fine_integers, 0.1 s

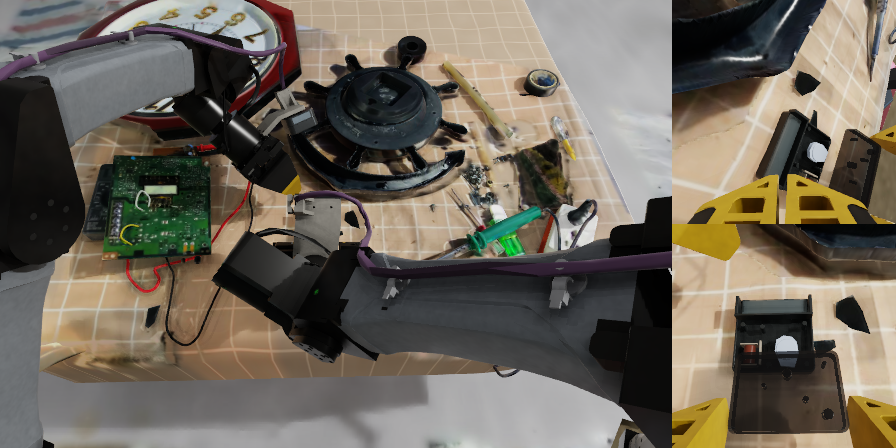R 287 16 44, 73 0 -69, -1 -100 -1, 55. L 387 53 55, -27 -66 -70, -69 -37 62, 0. Camera 44 -8 550, 49 0 -87, -1 -100 0
28711,1576,4415,-28777,181,-12409,5499,38748,5319,5527,21079,-10399,630,0

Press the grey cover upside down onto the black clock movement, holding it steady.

29180,1681,4759,-28858,79,-13140,5044,37303,5221,5184,21045,-10224,-565,0
